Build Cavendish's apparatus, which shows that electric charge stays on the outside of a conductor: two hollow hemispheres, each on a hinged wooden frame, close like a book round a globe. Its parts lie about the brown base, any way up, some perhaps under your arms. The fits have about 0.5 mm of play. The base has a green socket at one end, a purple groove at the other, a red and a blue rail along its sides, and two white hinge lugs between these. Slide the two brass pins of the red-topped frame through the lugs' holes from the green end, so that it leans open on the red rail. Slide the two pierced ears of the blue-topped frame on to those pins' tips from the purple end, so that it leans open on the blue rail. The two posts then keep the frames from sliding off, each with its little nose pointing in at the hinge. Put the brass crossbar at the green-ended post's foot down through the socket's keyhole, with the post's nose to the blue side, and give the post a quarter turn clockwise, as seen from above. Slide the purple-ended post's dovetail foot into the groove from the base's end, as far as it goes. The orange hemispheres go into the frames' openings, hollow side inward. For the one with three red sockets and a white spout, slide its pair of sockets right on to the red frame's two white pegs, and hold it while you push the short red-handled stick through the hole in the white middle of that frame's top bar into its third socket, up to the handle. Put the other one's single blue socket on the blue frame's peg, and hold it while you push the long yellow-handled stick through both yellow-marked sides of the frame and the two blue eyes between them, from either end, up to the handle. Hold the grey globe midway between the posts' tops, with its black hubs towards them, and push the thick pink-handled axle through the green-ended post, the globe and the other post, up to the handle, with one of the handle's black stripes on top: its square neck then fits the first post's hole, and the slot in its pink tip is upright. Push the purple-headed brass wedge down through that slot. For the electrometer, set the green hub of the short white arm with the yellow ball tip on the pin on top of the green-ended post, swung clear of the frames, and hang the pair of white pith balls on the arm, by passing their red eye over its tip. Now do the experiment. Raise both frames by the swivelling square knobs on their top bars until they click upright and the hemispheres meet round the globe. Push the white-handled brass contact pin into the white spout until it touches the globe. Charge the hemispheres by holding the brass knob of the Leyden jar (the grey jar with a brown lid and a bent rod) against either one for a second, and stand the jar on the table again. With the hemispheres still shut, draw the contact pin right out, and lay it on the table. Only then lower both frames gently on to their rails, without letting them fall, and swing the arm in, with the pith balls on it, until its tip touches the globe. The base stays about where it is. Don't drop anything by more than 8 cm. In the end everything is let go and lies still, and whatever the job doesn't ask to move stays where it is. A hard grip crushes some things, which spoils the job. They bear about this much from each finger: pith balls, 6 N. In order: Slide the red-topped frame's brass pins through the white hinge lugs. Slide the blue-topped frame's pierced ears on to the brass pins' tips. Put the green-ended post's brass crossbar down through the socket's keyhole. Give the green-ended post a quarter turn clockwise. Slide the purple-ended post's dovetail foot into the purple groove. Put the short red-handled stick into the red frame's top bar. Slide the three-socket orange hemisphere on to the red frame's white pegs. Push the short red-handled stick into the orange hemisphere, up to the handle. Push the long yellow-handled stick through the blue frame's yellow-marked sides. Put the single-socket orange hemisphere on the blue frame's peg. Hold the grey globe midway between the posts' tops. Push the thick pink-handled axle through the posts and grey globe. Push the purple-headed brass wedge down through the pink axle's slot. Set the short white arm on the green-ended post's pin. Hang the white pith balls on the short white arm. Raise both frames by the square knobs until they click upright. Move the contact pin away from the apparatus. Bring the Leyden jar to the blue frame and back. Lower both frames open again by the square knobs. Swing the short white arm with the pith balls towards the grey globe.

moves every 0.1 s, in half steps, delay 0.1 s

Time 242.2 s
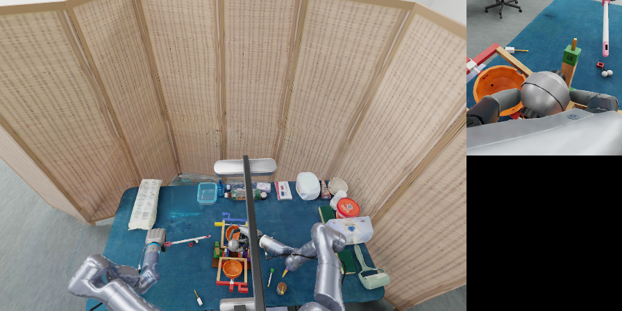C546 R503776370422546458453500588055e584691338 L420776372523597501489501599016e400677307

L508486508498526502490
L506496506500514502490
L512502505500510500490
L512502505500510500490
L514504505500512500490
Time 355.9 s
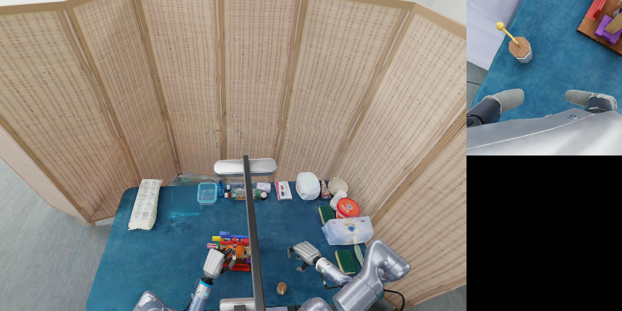C546 R569780345453585476454500589050e614676312 L503763351589532533502425566013e425742300

R482548459491500518500
R482546461493500516500
R484544463491498514500
R489528477495498510500
R495524482498500506500
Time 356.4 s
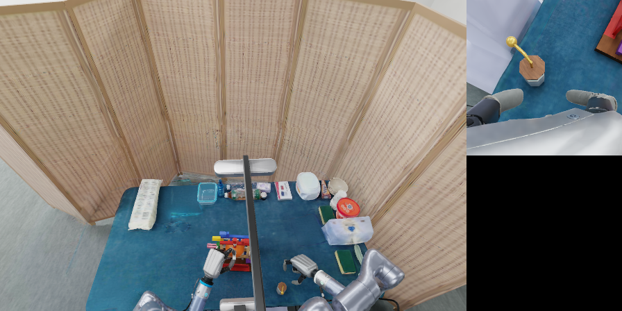C546 R566789338444577471454500589050e617689311 L503763351589532533502425566013e425742300

R493522482496500508500
R493522482496500506500
R495518486498500504500 L500498498
R495514488498500504500
R497512490498500504500
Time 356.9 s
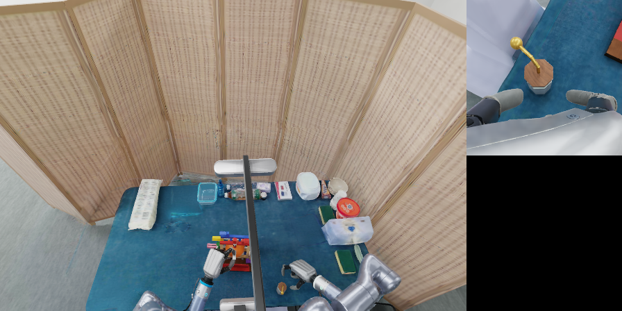C546 R564794334440574469454500589050e617695310 L503763351588533533502425566013e425742300

R497512490498500504500 L500500500
R497512490498500504500
R497510490
R498506494
R500502496
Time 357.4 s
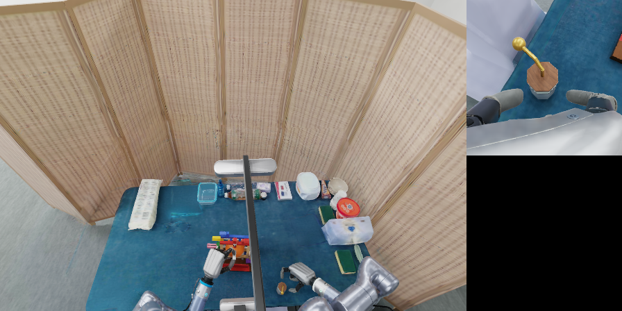C546 R563796333438572468454500589050e617698309 L503763351589532533502425566013e425742300

hold
hold
R492512494498500502500
R483524487
R479526485
R481522489
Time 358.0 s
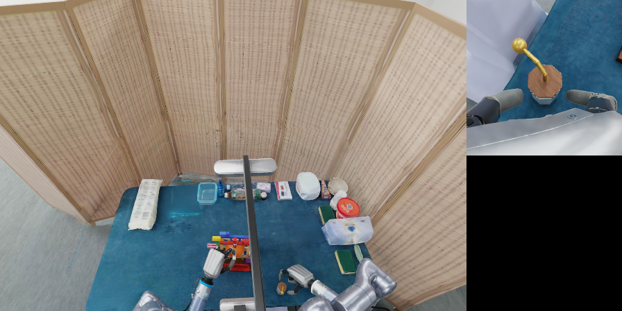C546 R560799330438571467454500589050e617702309 L503763351588532533502425566013e425742300

R486514495
R492510498
R498504502500500500460
R500502502500500500460
R500500502500500500469
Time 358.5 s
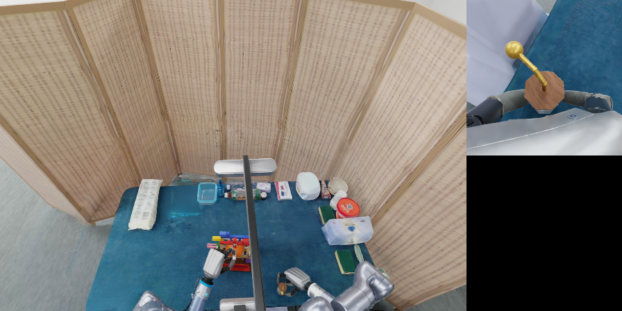C546 R559802329438571467454500589035e616704308 L503763351588532533502425566013e425742300

R500498502500500500468
R500498502500500500468
R500476502
R498454502
R500444502 L500500500
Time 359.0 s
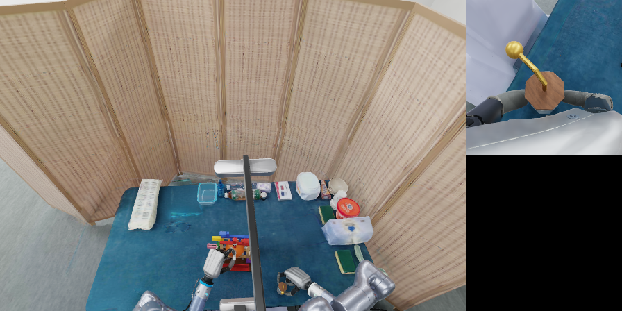C546 R558797330438571467454500589035e617701309 L503763351588532533502425566013e425742300

R500444500 L500500500
R502466500 L500502502
R500488500 L500502502
L500500500
hold
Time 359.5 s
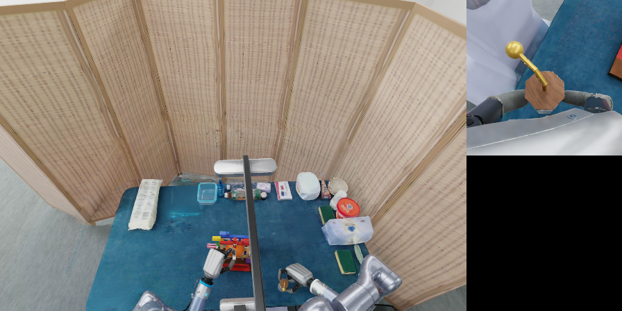C546 R558790330437571467454500589035e617694310 L503763351589532533502425566013e425742300

hold
hold
R498478532502504498490
R495458568504508494490
R490450582506508496490
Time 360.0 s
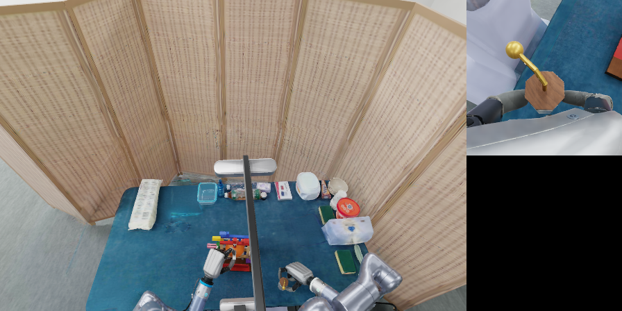C546 R558787336438573469456501590035e616690311 L503763351589532533502425566013e425742300

R486458571504506498490
R489468558502506496490
R483470559504506498490
R479470563502506498490
R479474559502506498490
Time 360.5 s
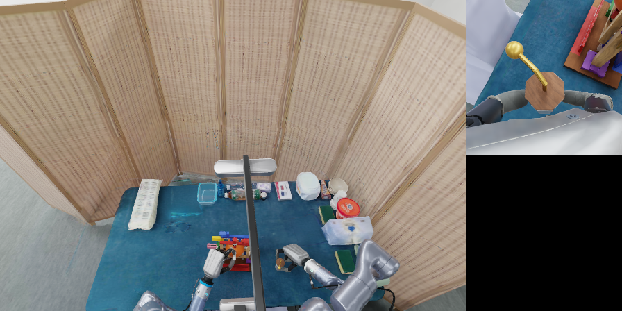C546 R555778352439575474461500592035e611680317 L503763351589532533502425566013e425742300

R473476559502508500490
R469480561502508500490
R467478558502506500490
R465482556502508502490
R463486560502508502490
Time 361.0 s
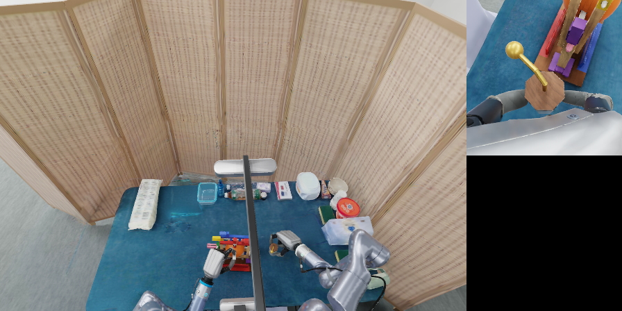C546 R547773368437576480468498595035e603676324 L503763351589532533502425566013e425742300

R461486556502508502490
R459490556500508502490
R453496556500508504490
R455496550500506504490
R450504544498506504490
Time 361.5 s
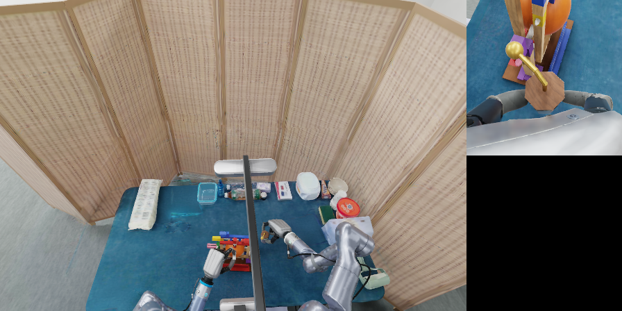C546 R537772381435574485475498597035e594677331 L503763351589532533502425566013e425742300

R446514545498508504490
R446514537498508504490
R449522523498506506490
R451528514498504506490
R456528506498504504490
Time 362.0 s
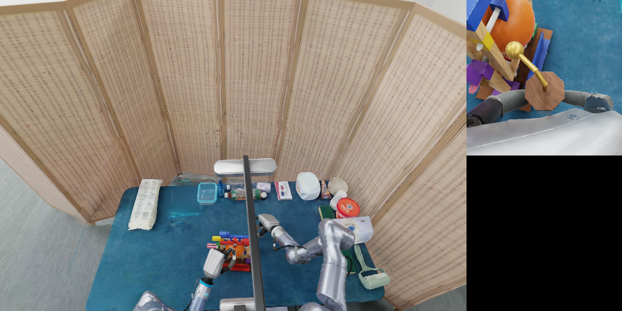C546 R526777387432572486480499598035e586682337 L503763351589532533502425566013e425742300

R468518506
R476514499
R482514495500502502490
R482514493
R486510495
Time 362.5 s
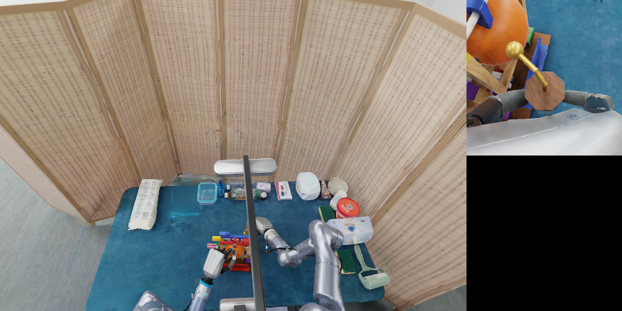C546 R521782387431571487481500598035e581687339 L503763351589532533502425566013e425742300

R488508495
R488506495
R488506495
R488506497500502502490
R492504500
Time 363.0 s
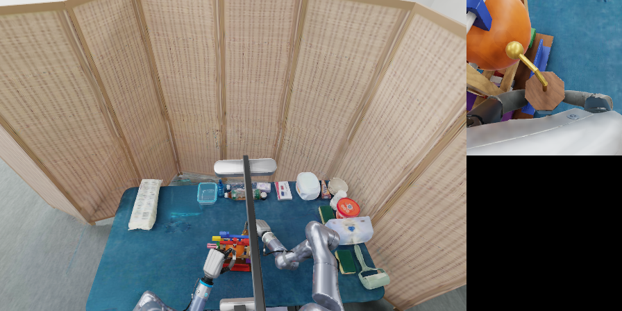C546 R518784385431571487482500598035e579690339 L503763351589532533502425566013e425742300

R494500502
R496498502
hold
hold
hold
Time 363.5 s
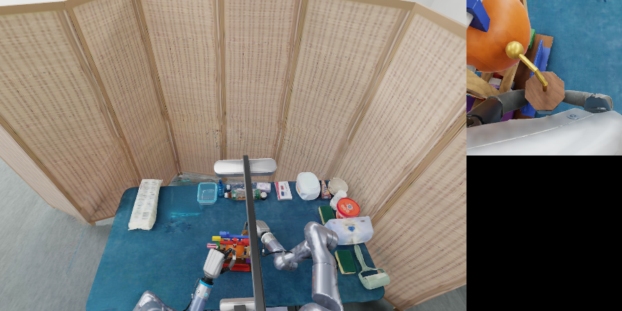C546 R518784385430571488482500598035e578691340 L503763351589532533502425566013e425742300

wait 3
R498502496
R494504492
R494506492
R494504494
R496502494
R496502494
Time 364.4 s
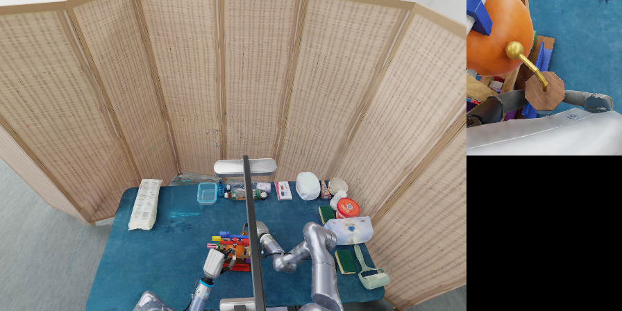C546 R517785384430571488482500598035e578692340 L503763351589532533502425566013e425742300

R496502496
R498502496
R498502496 L500498498
R498502496
R498502496
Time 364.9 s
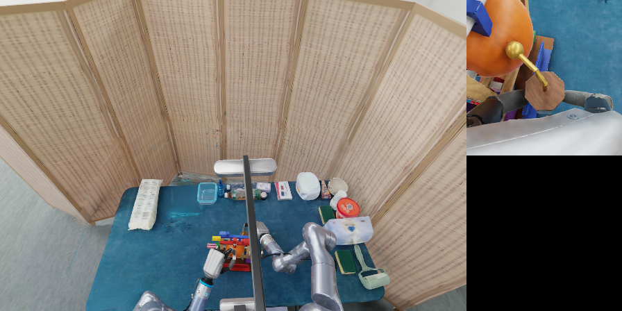C546 R517785384430571488483499598035e577693340 L503763351588533533502425566013e425742300

R498502496 L500500500
R498502496
hold
hold
R500500500
L500500502
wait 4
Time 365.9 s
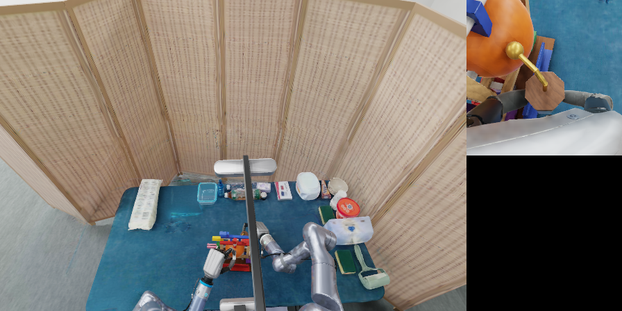C546 R516785384430571488482500598035e577692340 L503763351589533533502425566013e425742300

L500500500
hold
hold
hold
L500498498
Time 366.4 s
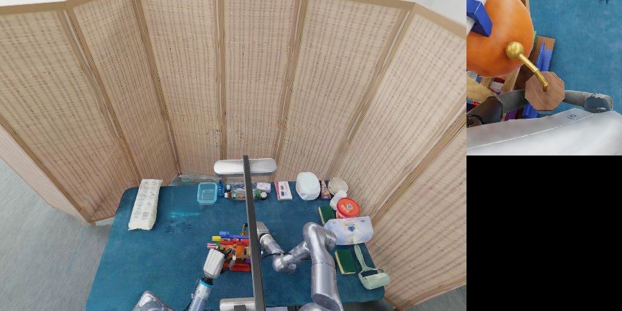C546 R516785384430571488482500598036e577692340 L503763351588533533503425566013e425742300

hold
hold
hold
L500500500
R500500504500492500490
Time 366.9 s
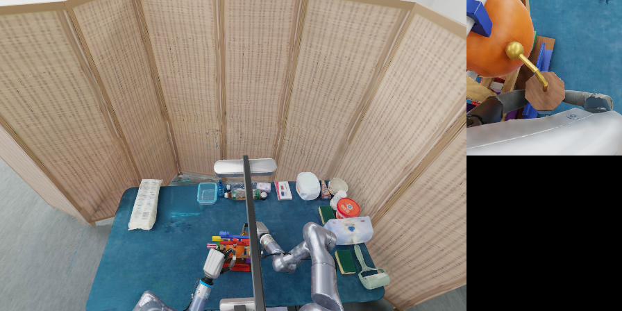C546 R516785384430571487481500598036e579692339 L503763351588533533503425566013e425742300

R498498508500482500490
R500498508502476498490
R502500508502476498490 L500502502
R502502508502478498490
R502502508502478498490
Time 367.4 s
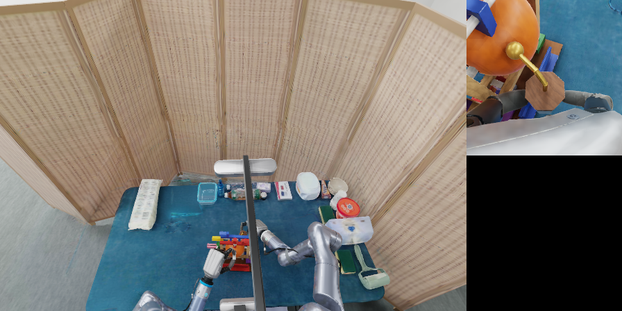C546 R515785384434570473462500593036e582691338 L503763351589532533502425566013e425742300

R502500506502488498490
R502498504
R502498504
R500496504
R500496504
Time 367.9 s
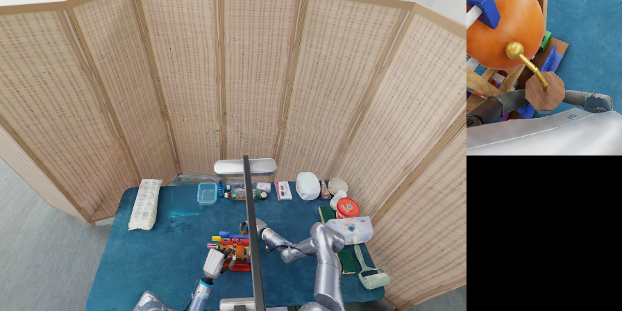C546 R515785385435571471459500591036e583691338 L503763351589532533502425566013e425742300

R500496504 L500500500
R502498504
R502498504
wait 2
L500500498
hold
R500502500
R498502498
R496502496
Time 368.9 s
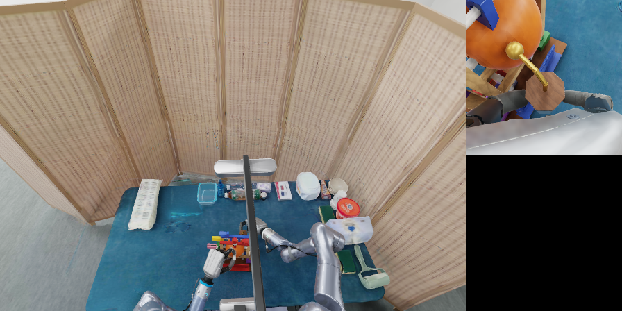C546 R515785385435571472460499591036e583691338 L503763351588532533502425566013e425742300

R496504494 L500500500
R496504492
R496504494
R498504494
R498504494 L500500502
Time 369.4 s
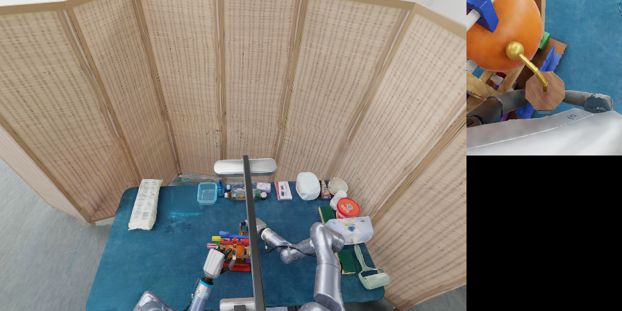C546 R514785385435571473460499592036e583691338 L503763351588532533502425566013e425742300

R498504496
R498504496
R498504494 L500502502
R498504494
R498502496
R500502496 L500500500
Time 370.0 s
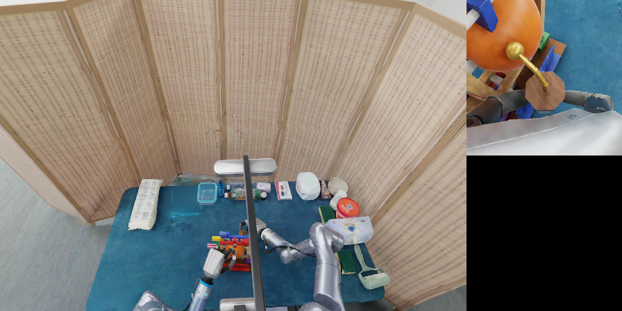C546 R514785385435571473460499592036e583691338 L503763351589532533502425566013e425742301

R500500500
L500498500
L500498498
hold
hold
L500500500
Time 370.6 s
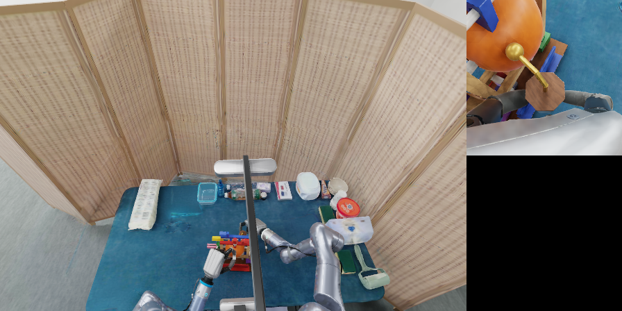C546 R514785384435571472459499591036e583691338 L503763351588533533503425566013e425742301

hold
hold
hold
hold
hold
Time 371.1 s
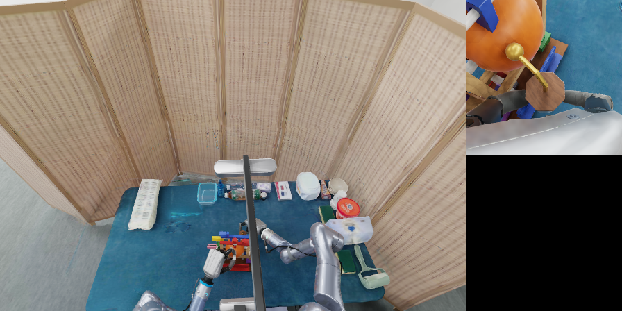C546 R514785384435571472459499591036e583691338 L503763351588533533502425566013e425742301

hold
hold
L500500502
hold
hold
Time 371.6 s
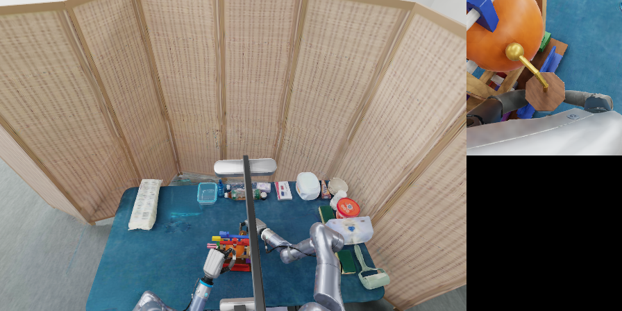C546 R514785384435571472459499591036e583691338 L503763351589532533502425566013e425742301

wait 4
L500500500
hold
hold
hold
R500500498 L500500498
R498502498
R498502496
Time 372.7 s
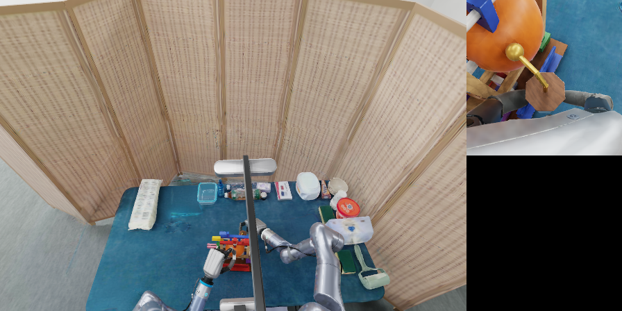C546 R514785384435571472459499591036e583691338 L503763351588532533502425566013e425742301

R498502496
R498502496 L500498498
R498504496
R498504496
R498502496
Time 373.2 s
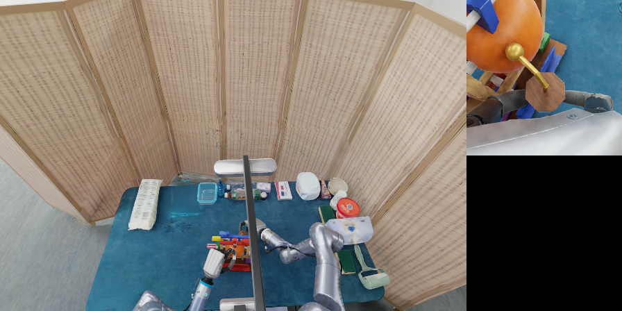C546 R514785384435571472460499592036e583691338 L503763351588533534502425566013e425742301

R500502498 L500500500
hold
hold
L500502500
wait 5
L500502502
hold
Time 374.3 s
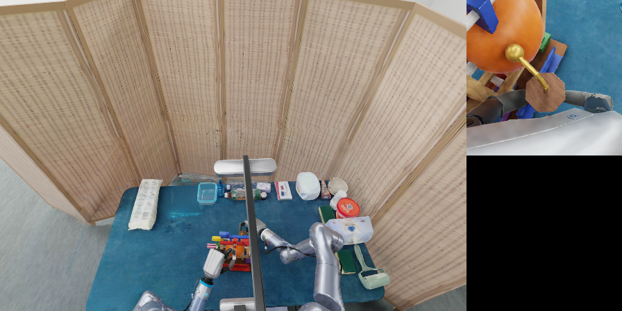C546 R514785384435571472459499591036e583691338 L503763351589532533502425566013e425742300

hold
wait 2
R509492512 L500500500
R519484525
R543476514502498502490
R560468499502494504490
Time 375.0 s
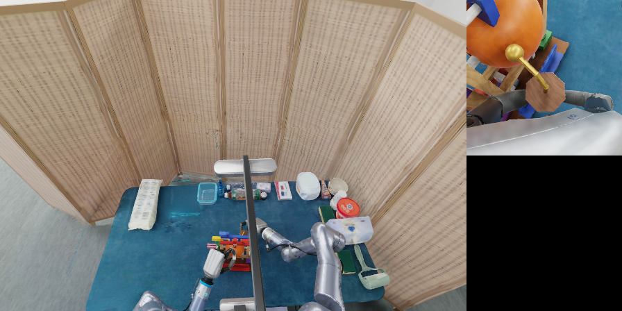C546 R517784385435570470458500591036e586690337 L503763351589532533502425566013e425742300

R544480494
R539482488504494500490
R543478472502492504490
R551480477502494504490 L500498500
R553480475502492502490
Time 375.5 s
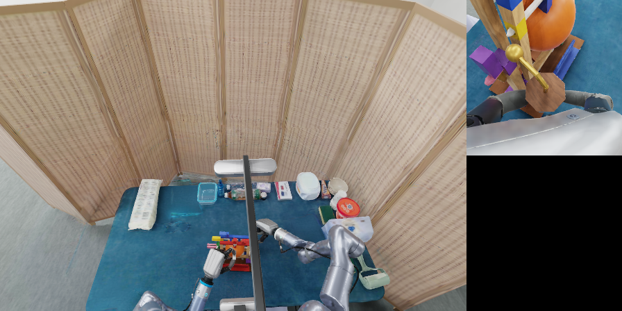C546 R530780379436568465453500588036e597686331 L503763351588532533502425566013e425742300

R556480467502490504490
R556482471504492502490
R554484467504492502490
R554480463502492504490
R554484465502492502490
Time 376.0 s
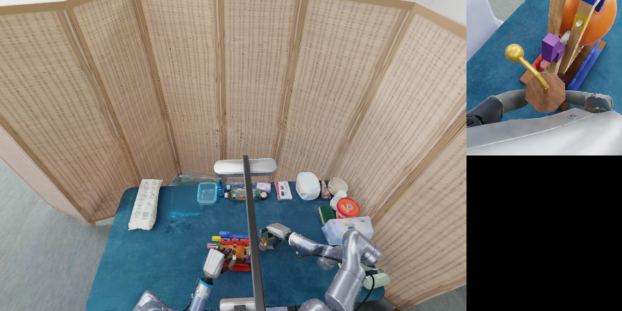C546 R542776369436566460446499584036e605682324 L503763351588533533502425566013e425742301

R550490462502494500490
R548494456502496502490
R542496458502496502490
R536504454504498500490 L500500500
R531510447504502498490
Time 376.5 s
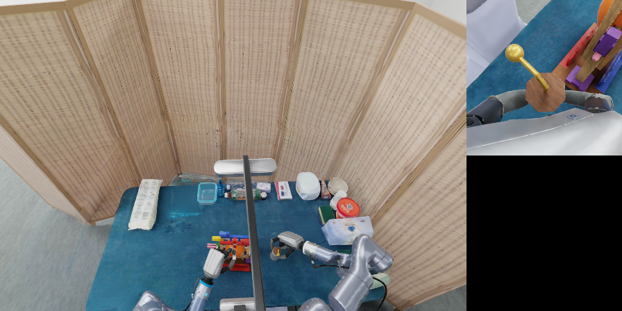C546 R554777356439567458442498581036e611681318 L503763351588533533502425566013e425742301

R525514447
R517518451502506498490
R511526448504508496490 L500502500
R507528448500508498490
R505530450502510498490
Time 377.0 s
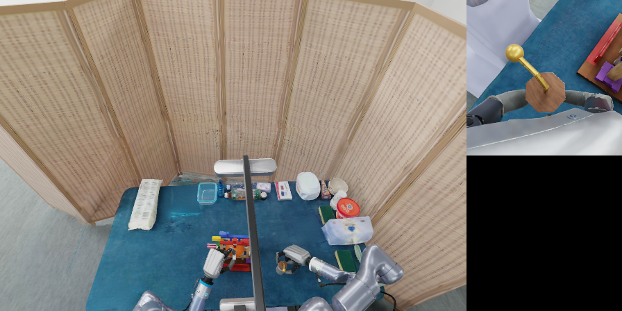C546 R558784343440570461444499583036e616685311 L503763351589532533502425566013e425742301

R502530454504510496490
R498528456500510498490
R499516478500508500490
R501516486
R503520490504504498490 L500500500
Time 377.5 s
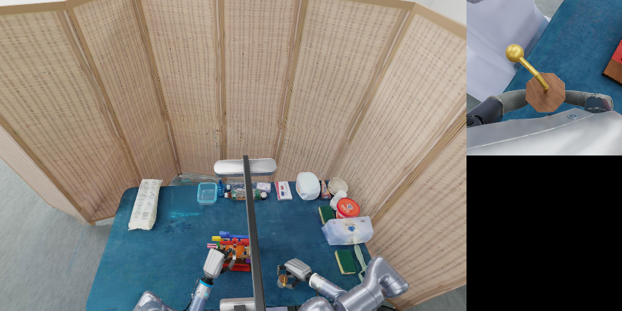C546 R558790333440572464449499586036e620692305 L503763351589532533502425566013e425742301

R505522490e509524478
R502516494 L500500498
R502510500502504500490
R502508500
R502508500
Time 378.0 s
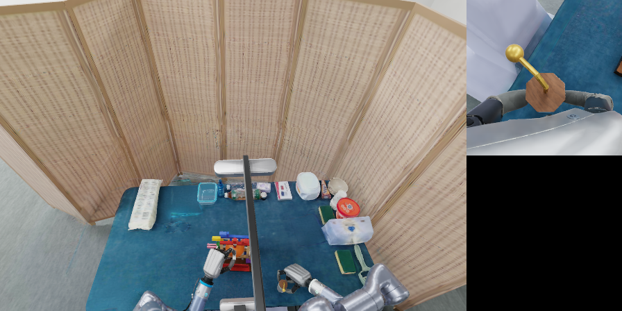C546 R558795330441573465450500586036e621697302 L503763351588532533502425566013e425742301

R502510500504504498490 L500500500
R502510498
R502504502
R502498508
R502496508
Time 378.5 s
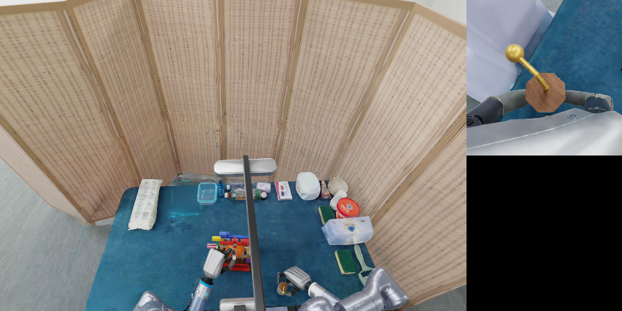C546 R558798328441573467451500587036e621700300 L503763351588532533502425566013e425742300

R504496508
R502496508 L500500502
R502496508
R502498506
R502498504
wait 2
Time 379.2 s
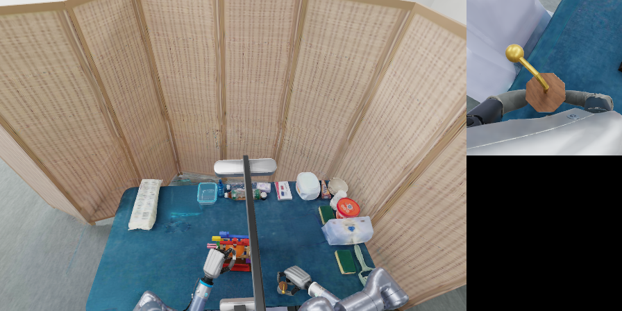C546 R558797329441574468451499587036e621700300 L503763351589532533502425566013e425742301

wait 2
R500506500
R500512500
R498516500500502498490
R496516500
R496510498 L500500498
R498510498
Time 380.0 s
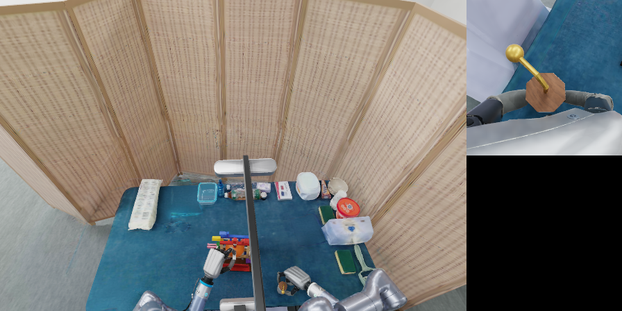C546 R559800330441575469452499588036e620702300 L503763351589532533502425566013e425742301

R500510500
R498506500 L500498498
R498502498
hold
hold
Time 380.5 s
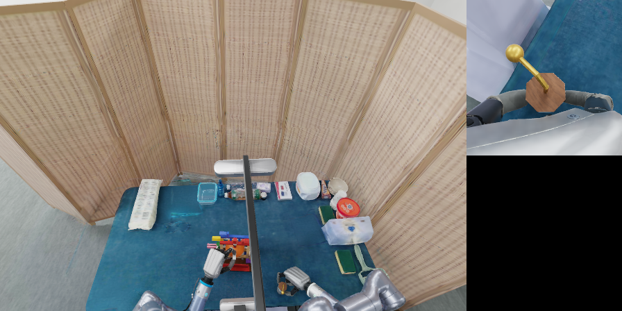C546 R558801330441574469452499588036e620703300 L503763351588533533502425566013e425742301

hold
hold
L500500500
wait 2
R500500500500502500525
R500500500500502500525
R498500500500500500521
R498500502500500500506
R500500500
hold
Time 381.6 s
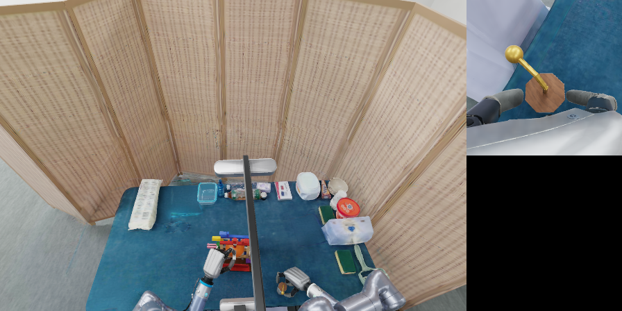C546 R558801330441574469453499588050e620703300 L503763351588533533502425567013e425742301

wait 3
L500498498498500500491
L500496496
R510490505 L500494492
R518478509 L499492490
R523472513 L499488486
R521472511 L499486484
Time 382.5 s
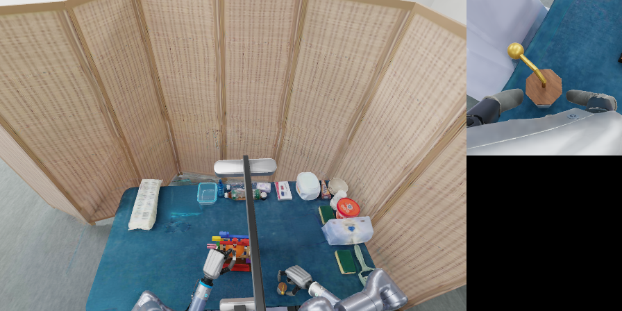C546 R561798331440574469453499588050e621700300 L503761349588533533503426567013e424741300

R514484507 L499484482
R506496500 L499484482
L499484482
L499484484
L499488488
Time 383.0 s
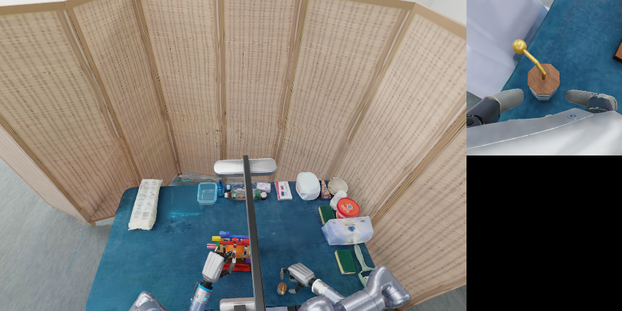C546 R563796332441574469453499588050e621697301 L503757345588533533502426567013e422740299

L499490490e489500487
L499490490e489500487
L501490490
L501490488
L501494490
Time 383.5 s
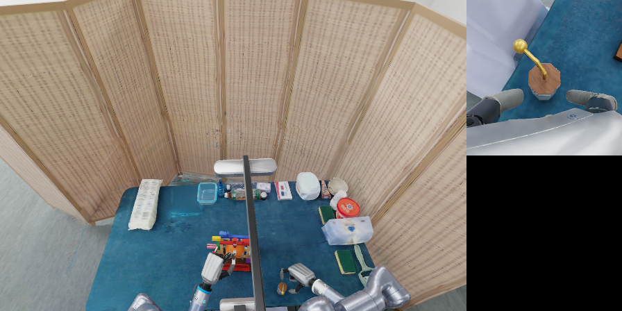C546 R563796332441574469453499588050e621697301 L502755343588533533502426567013e421740298

L500496496
hold
hold
hold
hold
L480494491496496508491
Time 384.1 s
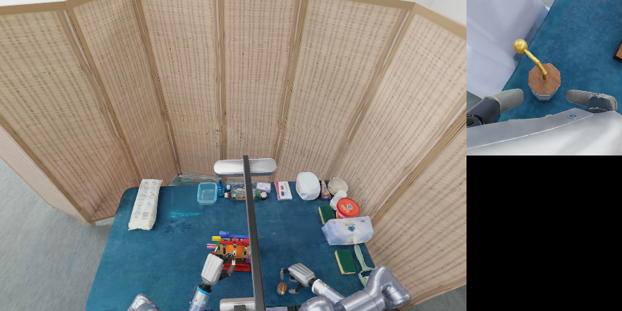C546 R563796332441574469453499588050e621697301 L502755342588533533502426567013e418738298

L457488486491492516491
L438496497487490519491
L431506511485490523491
L445510513489492519491
L447510511489492519491
